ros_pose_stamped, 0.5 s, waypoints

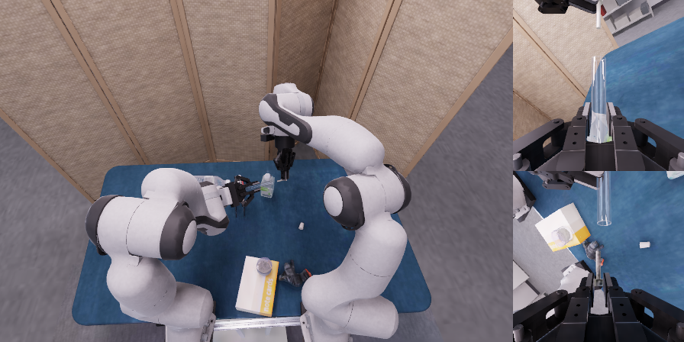R 462 -98 302, -63 -4 -77, 65 -56 -51, 11. L 466 16 204, 49 -81 -32, -80 -27 -53, 18. Camera -134 -9 1205, 56 2 -83, 2 -100 -1
right_pose: {position: {x: 0.4624, y: -0.0976, z: 0.3024}, orientation: {x: -0.828, y: -0.447, z: 0.306, w: 0.143}}
right_gripper: {position: 0.0109}
left_pose: {position: {x: 0.4660, y: 0.0162, z: 0.2042}, orientation: {x: 0.559, y: -0.589, z: 0.570, w: 0.126}}
left_gripper: {position: 0.0175}

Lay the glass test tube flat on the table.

right_pose: {position: {x: 0.4625, y: -0.0944, z: 0.3000}, orientation: {x: -0.828, y: -0.447, z: 0.305, w: 0.146}}
right_gripper: {position: 0.0000}
left_pose: {position: {x: 0.4640, y: 0.0173, z: 0.2075}, orientation: {x: 0.555, y: -0.589, z: 0.574, w: 0.123}}
left_gripper: {position: 0.0000}
